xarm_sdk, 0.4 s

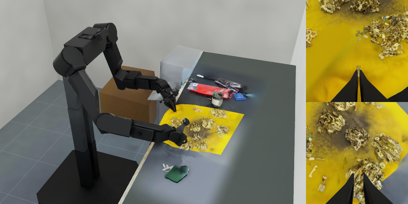R 605 -134 31, 39 58 -72, 83 -55 0, 15. L 470 140 14, 62 -33 -71, -47 -88 0, 3. Camera 899 -1475 1213, -27 78 -56, 94 33 0
right.set_servo_cartesian([604.5, -134.1, 30.7, -179.7, -44.3, 56.1])
right.set_gripper_position(131)
left.set_servo_cartesian([469.9, 139.8, 13.8, -179.8, -44.5, -28.5])
left.set_gripper_position(26)

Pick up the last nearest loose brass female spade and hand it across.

right.set_servo_cartesian([596.8, -128.9, 55.6, -180.2, -46.1, 58.8])
right.set_gripper_position(170)
left.set_servo_cartesian([469.9, 139.8, 14.0, -179.8, -44.5, -28.5])
left.set_gripper_position(0)
